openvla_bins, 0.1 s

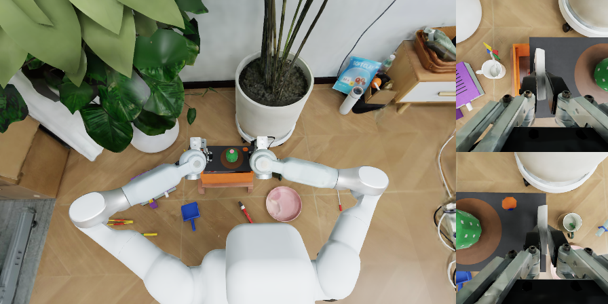R 140 8 1196, 3 -9 100, 100 -2 -3, 10. L -104 11 1200, 9 -10 99, 100 0 -9, 11. Camera 1506, -2 -41 -91

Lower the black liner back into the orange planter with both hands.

121 128 136 128 128 127 0 121 128 136 128 128 128 0
